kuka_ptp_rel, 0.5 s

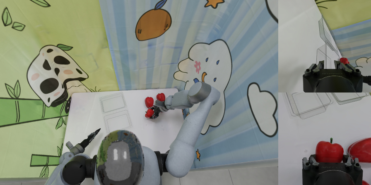R joints 45 62 -138 99 78 8 -16, 414 -170 51, 8 45 -89, 98 -18 -1, 71. L joints 130 -49 -45 -111 -96 19 25, 288 246 93, 74 -57 -35, 11 -41 91, 31. Camera -44 -47 1294, 48 -3 -88, -5 -100 0

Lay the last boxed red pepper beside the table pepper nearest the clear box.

R: PTP_REL {A1 -1.15, A2 0.23, A3 0.21, A4 -0.78, A5 -0.09, A6 0.27, A7 0.31}
R: GRIP(50.0)
L: PTP_REL {A1 2.77, A2 -0.06, A3 -2.46, A4 -1.47, A5 -0.56, A6 0.44, A7 0.52}
L: GRIP(32.0)
